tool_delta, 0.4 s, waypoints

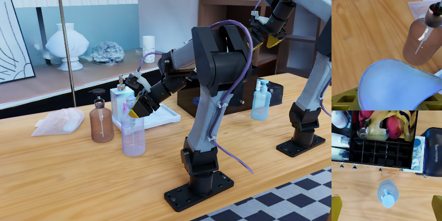R 384 199 1086, -24 87 42, 85 -2 53, 93. L -105 350 783, -81 58 -1, 0 1 100, 35. Camera 503, 0 41 91, 100 0 0

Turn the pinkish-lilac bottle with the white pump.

R500500500 L517498490499504496465
